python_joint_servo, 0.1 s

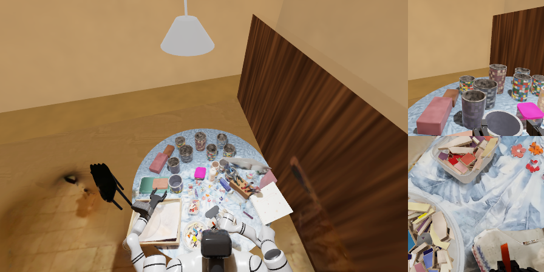R joints 33 120 -130 -98 -156 -91 212, 260 -49 30, 17 12 -98, 54 -84 -1, 12. L joints 9 -121 56 104 103 62 -120, 426 313 245, 92 -29 -28, -30 -95 2, 62. Camera -46 60 1306, 67 -3 -74, -3 -100 1
right.servo_j([0.568, 2.091, -2.270, -1.710, -2.716, -1.592, 3.692])
right.gripper.move(0.012)
left.servo_j([0.159, -2.116, 0.971, 1.809, 1.801, 1.078, -2.086])
left.gripper.move(0.062)

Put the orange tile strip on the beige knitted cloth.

right.servo_j([0.572, 2.085, -2.281, -1.691, -2.713, -1.568, 3.693])
right.gripper.move(0.000)
